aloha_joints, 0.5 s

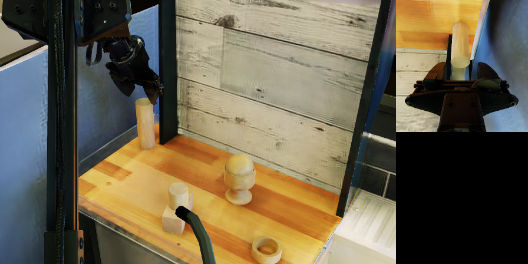R joints 41 43 -23 -19 46 45, 409 299 112, 46 7 -89, -12 99 1, 47. Camera -125 -213 507, 67 50 -55, 59 -81 0
[0.712, 0.757, -0.406, -0.335, 0.802, 0.781, 0.84]

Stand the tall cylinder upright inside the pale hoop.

[0.713, 0.819, -0.382, -0.352, 0.748, 0.808, 0.33]
